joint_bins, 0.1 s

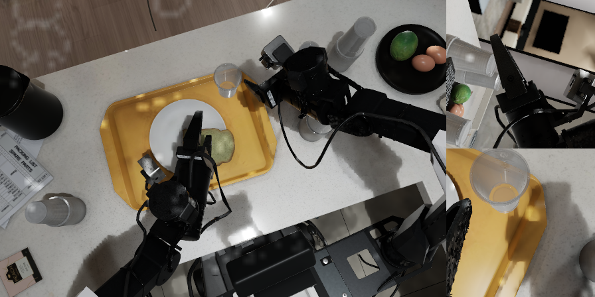R joints 29 95 -81 9 -15 2, 456 -160 209, 74 19 -64, 26 -97 1, 79. L joints -54 97 -62 -35 24 -88, 382 5 267, 81 -53 -26, 30 1 95, 90. Camera 239 30 865, 16 -7 -99, -40 -92 0

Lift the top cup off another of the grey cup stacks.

127 119 138 127 126 128 197 128 128 128 128 128 128 230
